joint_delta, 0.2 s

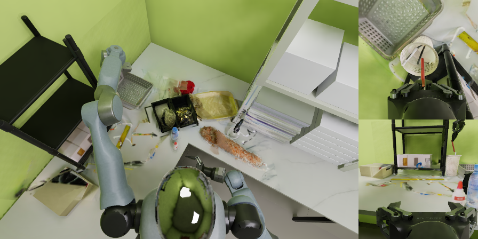R joints -89 59 23 113 13 7 -53, 266 -13 70, 29 93 -20, 95 -30 0, 103. L joints 122 78 -36 -42 -59 23 74, 643 435 252, -3 43 -90, -94 -33 -12, 8. Camera -4 18 1211, 44 -1 -90, 1 -100 1

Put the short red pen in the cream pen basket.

L535506519558510513520492
